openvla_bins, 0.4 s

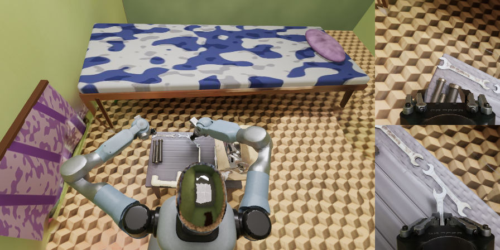R 32 103 1423, -23 35 91, 71 -58 40, 8. L -250 76 1316, 0 22 98, 90 -42 10, 59. Camera 1278, 1 -57 -82

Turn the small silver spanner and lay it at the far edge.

170 112 141 120 92 48 0 128 128 128 128 128 128 148
